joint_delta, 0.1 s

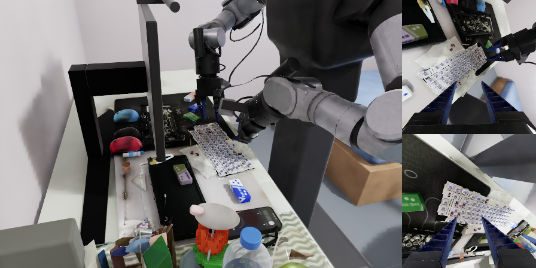R joints -11 -69 33 -127 -65 65 104, 216 -200 68, -4 29 -96, -53 80 27, 61. L joints -27 58 -65 -139 29 44 23, 191 -12 121, 21 -69 -69, -39 -71 59, 63. Camera 500 722 574, -22 -83 -51, -97 25 1

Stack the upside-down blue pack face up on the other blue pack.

R553469451506489489471501 L458501493541602437522501
